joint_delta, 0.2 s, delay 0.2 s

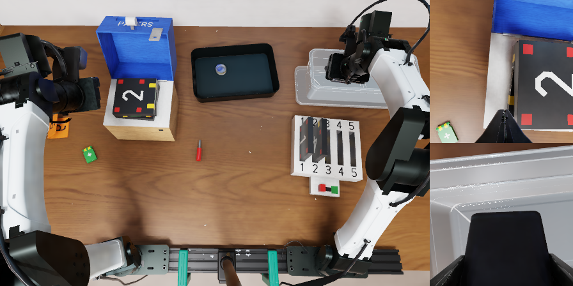R joints -7 125 103 -43 0 0, 518 -326 95, 41 -7 -91, -14 -99 1, 57. L joints 15 88 81 -55 15 9, 371 318 220, 51 -10 -86, 4 -99 13, 0. Camera 62 33 786, 32 0 -95, 1 -100 0

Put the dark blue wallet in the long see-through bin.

R500500502500500500499 L499501496505499498500
